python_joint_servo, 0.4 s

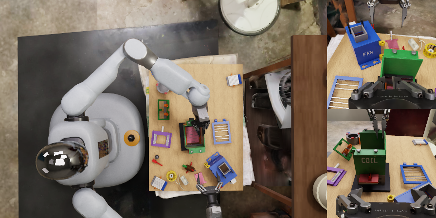R joints 15 41 -66 52 59 11 -78, 576 -212 163, 2 84 -54, 100 -2 0, 92. L joints -23 -53 65 -78 -55 26 51, 564 -15 184, 4 -68 -73, -100 -7 1, 15. Camera 343 132 1992, 2 1 -100, 99 -12 2
right.servo_j([0.258, 0.715, -1.158, 0.915, 1.037, 0.189, -1.356])
right.gripper.move(0.092)
left.servo_j([-0.405, -0.918, 1.133, -1.358, -0.964, 0.450, 0.894])
left.gripper.move(0.015)

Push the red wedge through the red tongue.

left.servo_j([-0.360, -0.822, 1.064, -1.708, -1.138, 0.718, 0.514])
left.gripper.move(0.016)
